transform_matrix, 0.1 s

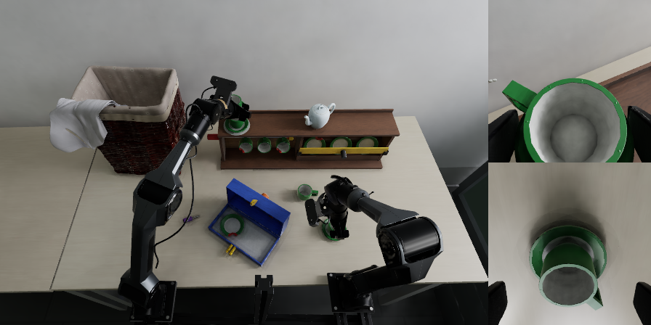R 205 -283 77, 0 -17 -98, 100 -5 1, 97. L 544 32 283, 70 -33 -63, -43 -90 1, 83. Camera -158 4 998, 55 0 -83, -3 -100 -3
right matrix: 0.051 0.999 0.003 0.205 0.983 -0.050 -0.175 -0.283 -0.174 0.011 -0.985 0.077; gripper: 0.097
left matrix: 0.572 -0.427 0.701 0.544 -0.265 -0.904 -0.335 0.032 0.776 0.006 -0.630 0.283; gripper: 0.083

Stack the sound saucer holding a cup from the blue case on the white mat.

right matrix: 0.051 0.999 0.002 0.206 0.983 -0.049 -0.175 -0.283 -0.175 0.011 -0.984 0.078; gripper: 0.098
left matrix: 0.572 -0.427 0.700 0.544 -0.264 -0.904 -0.336 0.032 0.776 0.008 -0.630 0.283; gripper: 0.073
